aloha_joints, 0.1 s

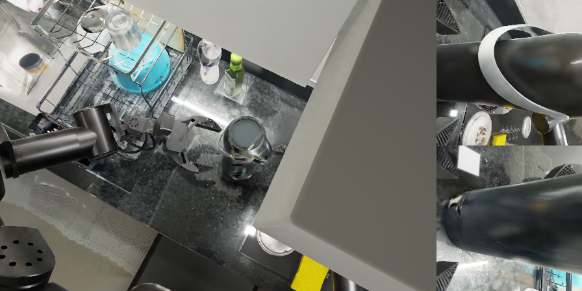R joints -30 -22 37 -66 1 -3 71, 436 -8 51, -9 82 -57, 99 11 0, 103. L joints -29 62 -64 -95 45 -15 -32, 411 107 128, 29 -89 -35, -95 -31 0, 103. Camera 216 15 1012, 22 12 -97, 47 -88 0
[-0.512, 1.091, -1.116, -1.657, 0.777, -0.255, -0.566, 1.00, -0.531, -0.378, 0.637, -1.156, 0.009, -0.050, 1.246, 1.00]

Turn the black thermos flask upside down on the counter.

[-0.526, 1.033, -1.123, -1.633, 0.755, -0.227, -0.550, 1.00, -0.527, -0.381, 0.637, -1.253, 0.008, 0.044, 1.245, 1.00]
